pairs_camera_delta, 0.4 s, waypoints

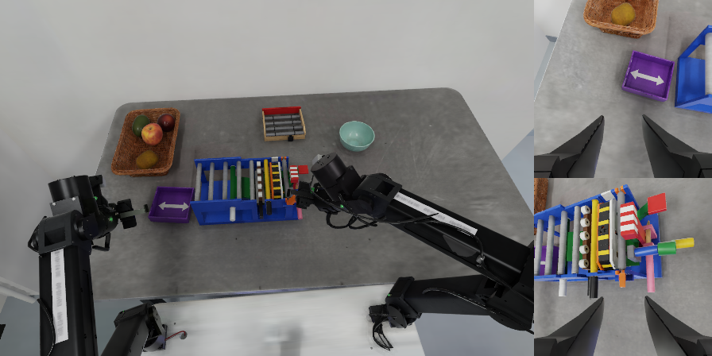R 96 54 777, -38 7 92, 91 19 36, 40. L -345 86 723, -11 -1 99, 97 -21 11, 35. Camera 865, -1 -57 -82

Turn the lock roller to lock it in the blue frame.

R: position x=-4 y=+1 z=+6 rotation rx=+0.5 ry=-0.3 rz=+0.1 grip=-7 | L: position x=+0 y=+0 z=+0 grip=-1
